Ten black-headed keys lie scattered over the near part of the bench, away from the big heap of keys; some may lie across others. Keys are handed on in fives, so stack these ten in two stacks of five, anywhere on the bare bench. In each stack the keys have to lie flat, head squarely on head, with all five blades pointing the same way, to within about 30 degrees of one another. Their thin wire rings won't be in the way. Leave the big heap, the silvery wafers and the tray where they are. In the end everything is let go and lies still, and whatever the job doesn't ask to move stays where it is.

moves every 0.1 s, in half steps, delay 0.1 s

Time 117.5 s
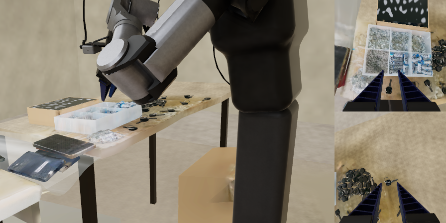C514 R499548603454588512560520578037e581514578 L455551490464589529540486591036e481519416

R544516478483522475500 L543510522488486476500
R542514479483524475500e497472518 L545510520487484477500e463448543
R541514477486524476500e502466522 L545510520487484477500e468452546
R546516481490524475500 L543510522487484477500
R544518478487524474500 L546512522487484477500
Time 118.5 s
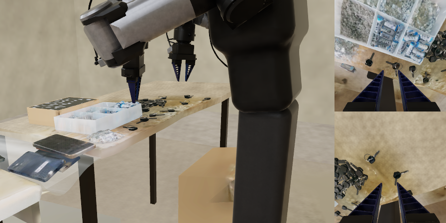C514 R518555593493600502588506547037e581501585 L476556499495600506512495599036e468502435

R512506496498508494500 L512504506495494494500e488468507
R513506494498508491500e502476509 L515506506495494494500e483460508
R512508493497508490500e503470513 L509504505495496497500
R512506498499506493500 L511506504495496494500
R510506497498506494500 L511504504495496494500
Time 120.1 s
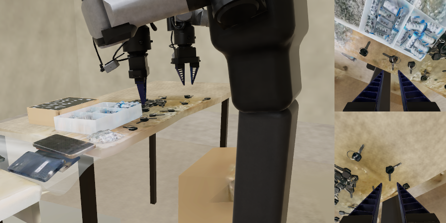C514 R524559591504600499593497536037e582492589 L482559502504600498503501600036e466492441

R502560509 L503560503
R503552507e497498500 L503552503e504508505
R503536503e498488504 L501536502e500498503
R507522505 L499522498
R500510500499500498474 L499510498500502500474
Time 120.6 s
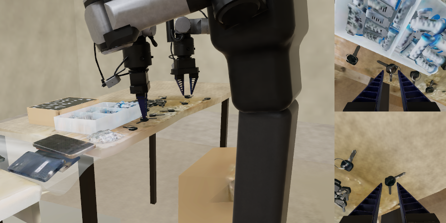C514 R524570593504600499593497536037e581494588 L482571503505600498503502600036e467495441

R500504500499500498474 L500504500500502500474
R500502500500500500485 L500502500500500500485
R502502499500500500490 L500502500500500500489
R502502499500500500490 L500502500500500500489
R500502500500500500490 L500502500500500500489
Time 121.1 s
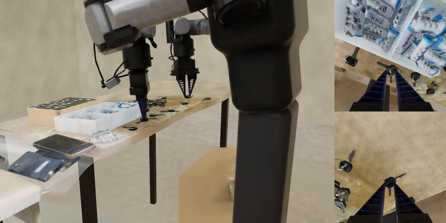C514 R523571593505600498593496536022e581494588 L482571503505600498503502600022e467495441

R500488500500492500490 L500488500500508500490
R500474500500484500490 L500472500500516500490
R498472501498472501490 L500472500503528500490
R496480501498464501490e496472508 L500480503503536500490
R498486501498462501490e496472508 L501486502502540499490e495476507
R500486503498460501490 L500486500502540499490e495474507
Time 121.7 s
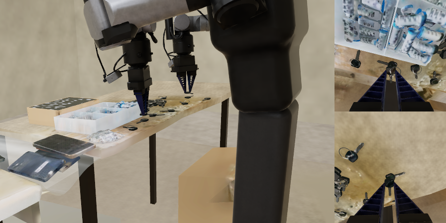C514 R524567593505600498583497556022e580490589 L482567503505600498526500597022e466493442

R500486500498462501490 L496486498503538500490
R499486498498462501490 L497486500503538500490
R499486498498462501490 L501484502502538499490
R500486500498462501490 L500484500500538500490
R500484500498460501490e498474504 L500484500500538500490
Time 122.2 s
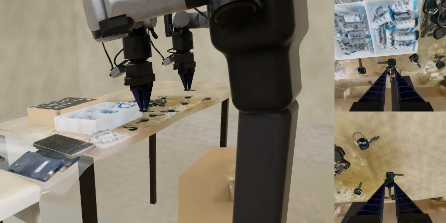C514 R524564593504600498559499581022e580487590 L482564504505600498558498581022e466488443

R500484500500460500490e497472505 L500486500502538499490
R498486504500462500490 L500486500502538499490
R498488501498462501490 L499486498502538499490e497476505
R501488504498462501490 L497486503501540502490e498474507
R501488504498462501490 L494488505501540502490
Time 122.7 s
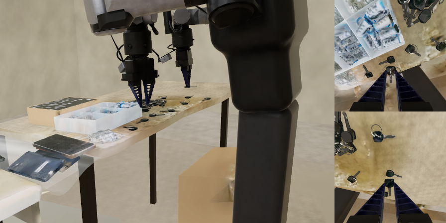C514 R524560594504600498526501596022e580483591 L482561504505600498583497556022e465485445

R500492503497438503490 L498494504502562499490
R500496500497416503490e504480502 L500496500503582497490
R500498500497410503490e505480503 L500498500504590499490
R500498500496408501490 L500498500504590499490
R500500500496408501490 L500498500504590499490
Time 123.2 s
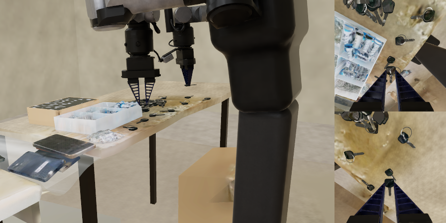C514 R524559594504600498460504592022e581480591 L482560505505600498600495492022e465483446

R500500500497410503490 L500498500504590499490
R500498500500450503490 L500498500503552500490
R503500500500488500490 L500498500500512500490
hold
hold
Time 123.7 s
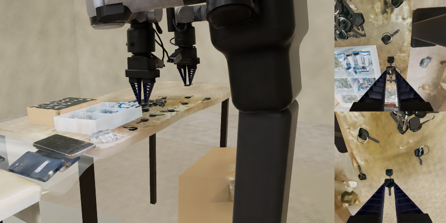C514 R524559594504600498422504563022e582479592 L482560505504600498585495447022e465482446

hold
hold
R502524499 L502522499
R500546497 L503546497
R503554495500502500490 L505554496
R502546496 L503546497
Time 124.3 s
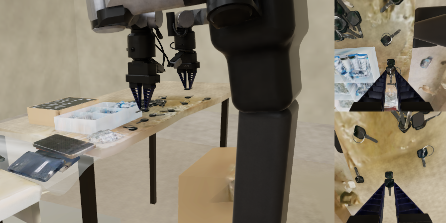C514 R524565594504600498422504563022e582481591 L482565504504600497585495447022e466484446

R503534497 L502532499
R502524499 L502522499
R500510500502500499515 L501512502500502500514
R499504498500500500515 L500506500500502500513
R499500498500500500511 L498502501500500500509
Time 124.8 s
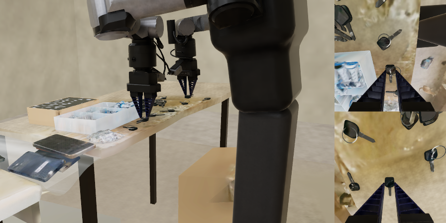C514 R525571594504600498423504563030e582484591 L483571504505600497584495446028e466488447

hold
hold
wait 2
R499486498 L500486500500492500500
R500472500 L500472500500484500500
R498468501 L497466500501472502500
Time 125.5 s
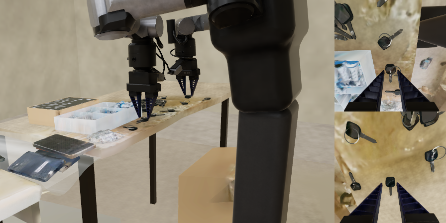C514 R525570593505600498423505563036e582484591 L483570504505600497586494450033e466487447

R498472501 L499472498500464503500
R503474497500498500500 L498474494498462501500
R506472498 L495472491498464501500
R511474494 L492476483498462501500
R513478494501498502500 L493480482500462500500
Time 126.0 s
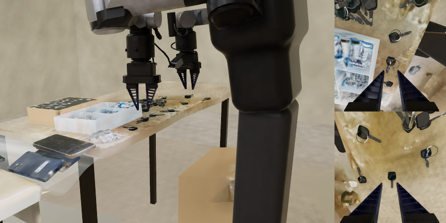C514 R526563592505600498422505562036e583480591 L482563502504600497598495480033e465484444

R518482491 L492484478500462500500
R521488488498498501500 L493488475497462500500
R521492485 L493492472497462500500
R523494487 L491494473498462501500
R524494486500498500500 L491496473498462501500
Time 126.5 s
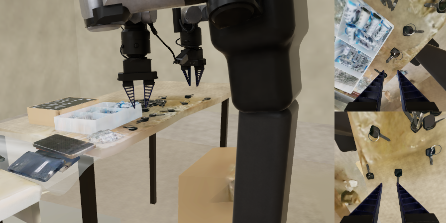C514 R530560590504600498421504561036e588476592 L479560496504600498599496515033e464483438

R524496486 L491496473498462501500
R524498486 L492498471497462500500
R524498486500498500500 L493498472499462498500
R524498486 L491498473500462500500
R524498486500498500500 L491498473498462501500
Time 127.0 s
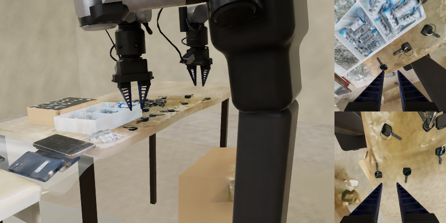C514 R536559586504600498420504560036e593473592 L477560489505600498587497548033e463482431

R514498492 L496498485500478500500
R512498493 L497498487500482500500
R514500492 L496498485500476500500
R517500492500498500500 L495498484500476500500
R509500495 L499498493500488500500
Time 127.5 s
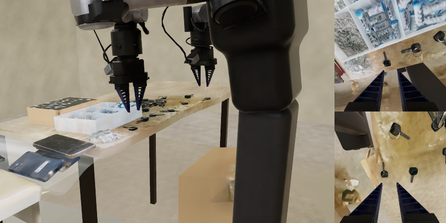C514 R540559583504600498420504559036e596470591 L475560485504600498574498567033e462482425

R507498497 L501498494500490500500
R509498495 L498498491500486500500
R511498494 L496498488500484500500
R511500494 L497498490500484500500
R509500495 L498498491500484500500
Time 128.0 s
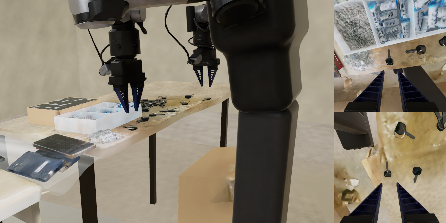C514 R542559582504600498419504559036e598468591 L474560482504600498565499576033e463481422

R506500498 L499498496500490500500
hold
hold
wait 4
R502526499 L502526499
R503552497500498500500 L503552500
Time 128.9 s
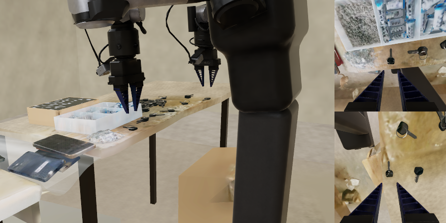C514 R543559582504600499419504559036e599468591 L474560481504600499561499579033e463482421

R508560494 L506562495
R507552497 L505554496
R504538499 L502538496
R504526499 L500524497
R502512499499498498475 L499512498499500498477
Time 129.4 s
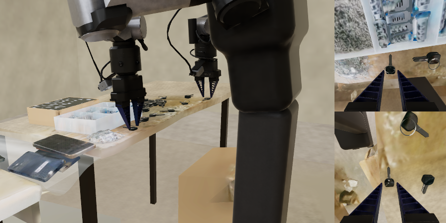C514 R544570581504600498419504558036e598474591 L475572481504600498560499580033e464487421

R502506499499498498475 L500506500499500498477
R502502499500500500485 L500502500500500500486
R502502499500500500490 L500502500500502500489
R502502499500500500490 L500502500500502500489
R502502499499500498490 L499502498498500501489
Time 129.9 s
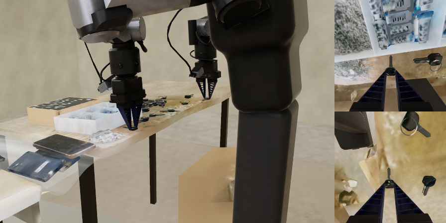C514 R544571581504600498418504558023e597475591 L475573481505600498561498580022e464488421

R502488499500508500490 L499488498498492501490
R502474499500516500490 L500474500498486501490
R495466504502526499490 L500470503500478500490
R491466505503536500490 L500476503500470500490
R486468508503538500490 L500478503498468501490
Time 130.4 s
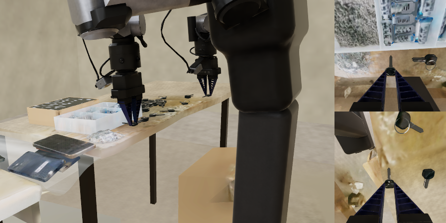C514 R544567581505600497428505569023e597473591 L475569481505600498549499587022e463486421

R483466511503538500490 L499476506498468501490e502504499
R474470516503538500490 L500476510498468501490e501504502
R470476517503538500490 L503478510498468501490
R467484519501538502490 L506480513498468501490
R464488519501538502490 L505482516498468501490
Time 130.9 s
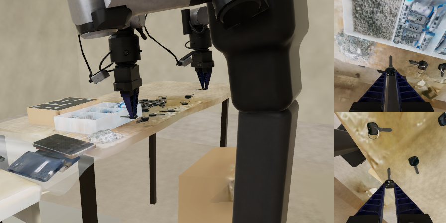C514 R540561584505600498457504590023e594473591 L475564483505600498521501598022e463486422

R465492520503540500490 L505486519498468501490
R464494519503540500490 L504486520498468501490
R465496520503538500490 L505490522498468501490
R465496520503538500490 L503492523498468501490
R465498520503540500490 L503494523498468501490
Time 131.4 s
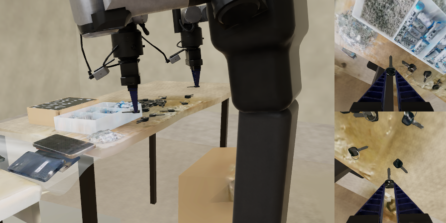C514 R532559589505600498491502600023e587477592 L477561487505600497490503600022e463486425

R467500519501540502490 L503494523500468503490
R468500521500538500490 L506494523500468503490
R468498521502538499490 L506496523498468501490
R479498512504568499490 L503496523498468501490
R493498503506598498490 L502496522498466501490e499490518
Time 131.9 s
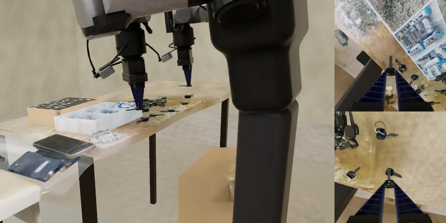C514 R525560593505600498531500595023e581481591 L479560493505600498461504592022e463487430

R498498501504606499490 L503496523498466501490e499488518
R497498500504606499490 L505500522498468501490
R498498501504606499490 L506500523498468501490
R497498503504606499490 L505500522498468501490
R500498503503560500490 L503498513500482500490
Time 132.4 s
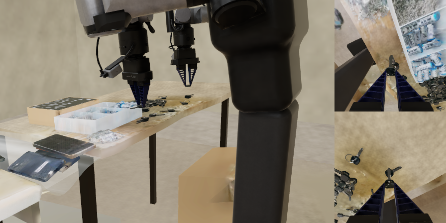C514 R524560593505600498596495527023e582481591 L480560499505600498435505576022e464486435

R498498501503550500490 L500498510500484500490
R497498500503566500490 L501498514500480503490
R500496500503564500490 L503498516500482503490
R500496500500534500490 L502498509498490501490
R497498500500532500490 L499500506498488501490
